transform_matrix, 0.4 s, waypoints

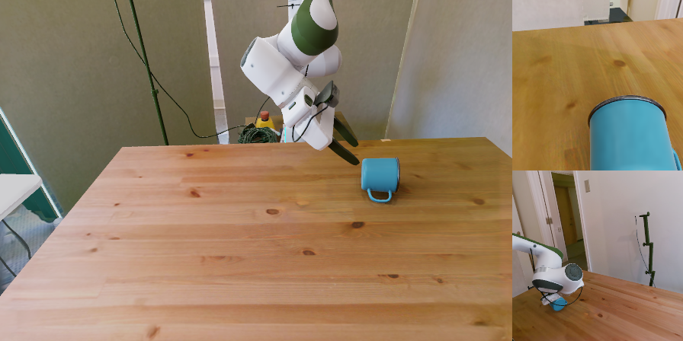R 475 50 102, 19 71 -68, 97 -26 0, 84. Camera 1097 -179 480, -83 -1 -56, 2 100 -5
matrix: 0.178 0.966 0.188 0.475 0.656 -0.259 0.709 0.050 0.734 -0.003 -0.680 0.102; gripper: 0.084

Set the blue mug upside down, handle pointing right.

matrix: 0.179 0.966 0.188 0.486 0.658 -0.260 0.707 0.082 0.732 -0.003 -0.682 0.057
